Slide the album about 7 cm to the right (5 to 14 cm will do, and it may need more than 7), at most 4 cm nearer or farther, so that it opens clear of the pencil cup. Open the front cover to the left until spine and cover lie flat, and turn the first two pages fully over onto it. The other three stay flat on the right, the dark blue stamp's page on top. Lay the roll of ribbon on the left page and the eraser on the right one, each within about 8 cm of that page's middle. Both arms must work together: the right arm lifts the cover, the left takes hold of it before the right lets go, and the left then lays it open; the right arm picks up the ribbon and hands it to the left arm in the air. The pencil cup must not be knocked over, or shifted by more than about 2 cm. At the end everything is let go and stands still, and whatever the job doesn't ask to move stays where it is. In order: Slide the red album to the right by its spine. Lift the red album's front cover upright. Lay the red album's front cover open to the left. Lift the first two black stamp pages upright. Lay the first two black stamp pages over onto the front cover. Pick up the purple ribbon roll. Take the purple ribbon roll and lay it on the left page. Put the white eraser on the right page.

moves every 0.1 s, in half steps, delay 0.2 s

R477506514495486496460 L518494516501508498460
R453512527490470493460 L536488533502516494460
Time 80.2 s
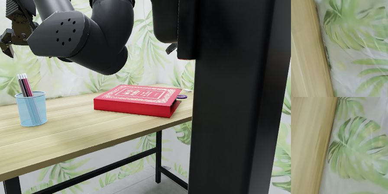C515 R533518540435559548560501580108e605504439 L401517441469559575593503537109e478506349

R442512536489466488460 L547486538504520495460
R442516536488468486460 L546488534503520497460
R438522528485470482473 L553504523502518494460
R441528525481474479483 L560514515502516494460
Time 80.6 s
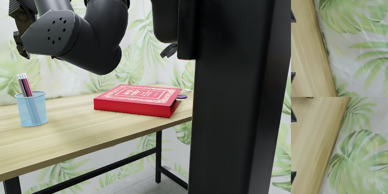C515 R525522544431566530544504590066e608501461 L408515447478559578596499527068e476506349

R441532519480478477494 L565526508501516492460
R445536516480480477500 L565528506501514492465e523482468
R448540506478482476500 L563532501500512494477e524478464
R453542502477484474500 L562534497498512493491
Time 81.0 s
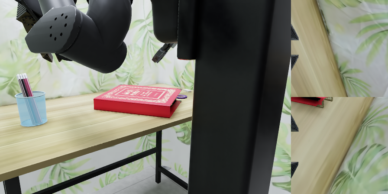C515 R515528548437577511530511595045e604494485 L418517450489558581598496517023e478505346

R456538494479482474500 L563536495499512491500
R461536492480480477500 L563536495498512493500
R469532486479478481500 L562540491497510491500
R475528486478474484500 L560538490497508491500
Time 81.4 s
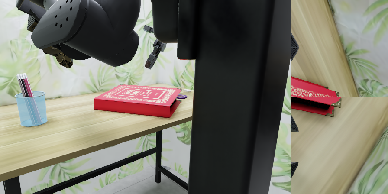C515 R504538546454588487520525595045e591484505 L431524451499558581599491507000e484500339

R483520486477476495500e463456536 L556540482495506490500e512466462
R489514488476478503500 L554542477493506489500e505464459
R499512497474492510500 L553544473490506491500
R501516503470504514500 L554542477490506491500
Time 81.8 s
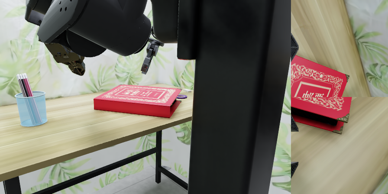C515 R499543542464586464504540591045e581475514 L443531448507560580599485502000e488495333

R496520505470514514500 L554542477491506489500
R494522506470520514500 L552542477491506489500
R495514503482512509500 L533526483494504494500e488480479
R499514504486512506500 L530522486494504494500e483482480
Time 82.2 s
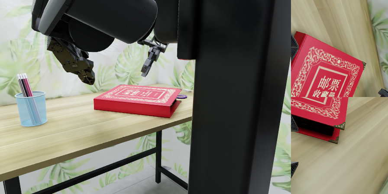C515 R498546542454573449502558581045e577475514 L453539444515563576598478499000e490490329

R492512504484514510500 L532526485494506494500
R496516505482516509500 L534528486494504494500
R497510501490510505500 L520516492
R497508501492508504500 L517512493497502497500
